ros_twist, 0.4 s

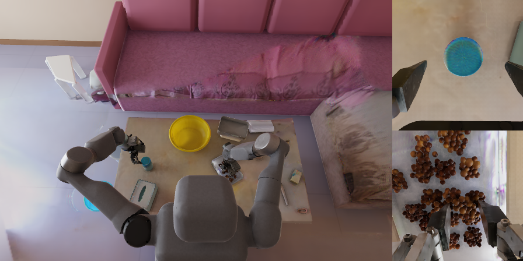R 445 -181 25, 0 -1 -100, -51 86 -1, 34. L 466 358 172, 0 -32 -95, -100 3 0, 87. Camera -83 28 1523, 49 0 -87, 2 -100 1

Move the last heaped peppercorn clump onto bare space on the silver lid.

right_twist: {linear: {x: 0.000, y: 0.002, z: 0.000}, angular: {x: 0.01, y: 0.00, z: -0.01}}
right_gripper: {position: 0.000}
left_twist: {linear: {x: 0.000, y: 0.000, z: 0.000}, angular: {x: 0.00, y: 0.00, z: 0.00}}
left_gripper: {position: 0.088}
